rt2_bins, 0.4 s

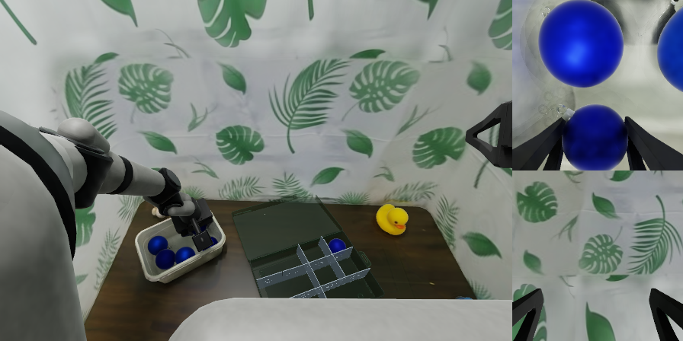R 319 -259 516, 79 -2 -61, 2 100 0, 89. L 478 234 47, 14 -6 -99, -48 87 -12, 47. Base. Camera 62 60 708, 71 0 -71, 1 -100 0

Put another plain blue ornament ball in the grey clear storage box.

0 128 128 128 128 128 128 2 123 126 181 131 127 128 136 128 128 128
